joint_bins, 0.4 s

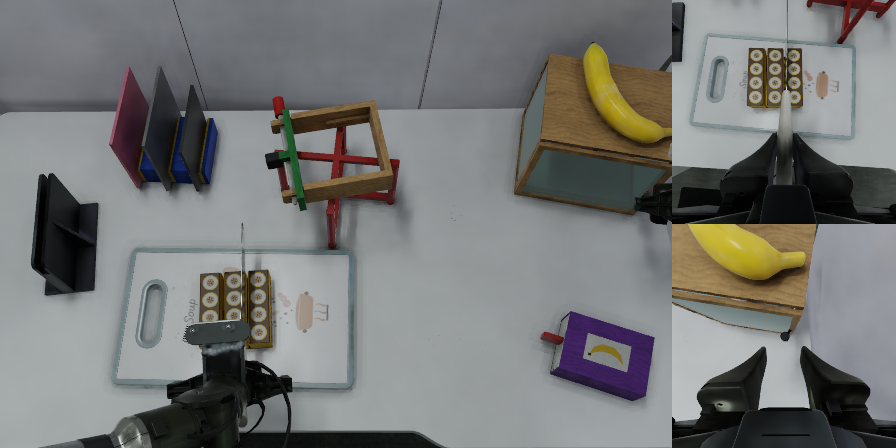R joints -23 105 -75 17 38 -34, 427 -451 153, 50 -1 -86, -2 -100 0, 41. L joints -61 76 -32 35 44 -89, 182 152 107, 40 4 -92, 8 -100 -1, 18. Camera 5 4 999, 41 2 -91, 2 -100 -2

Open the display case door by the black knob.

129 134 127 128 123 128 107 128 128 128 129 128 127 0
